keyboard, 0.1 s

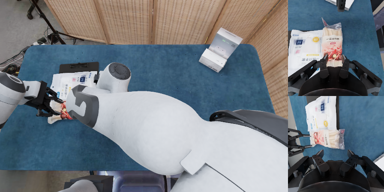R -213 727 240, -43 90 -5, 90 43 4, 85. L -407 756 249, 42 91 -4, 2 -5 -100, 50. Camera 837, 0 93 38, 100 0 0

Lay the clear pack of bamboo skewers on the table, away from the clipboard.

R> a3 f8 j1 L> a21 f3 s4 q2 j2
